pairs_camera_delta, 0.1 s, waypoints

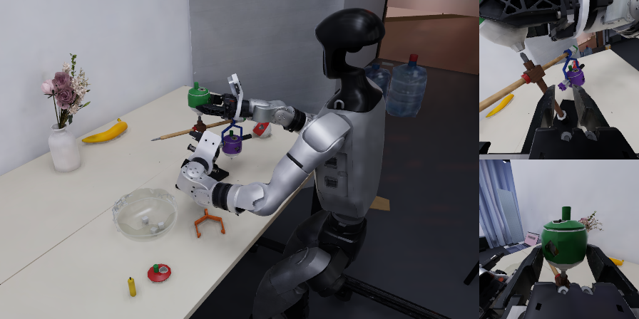R -108 -152 1125, -98 -11 -19, -11 -52 85, 60. L -73 -40 1138, 24 -50 83, 90 43 0, 26. Camera 718, 0 -85 -52

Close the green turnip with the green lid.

R: position x=+0 y=+4 z=+3 rotation rx=+0.2 ry=+0.6 rz=-0.1 grip=-14 | L: position x=-1 y=+0 z=+0 rotation rx=-0.1 ry=-0.1 rz=+0.0 grip=+1
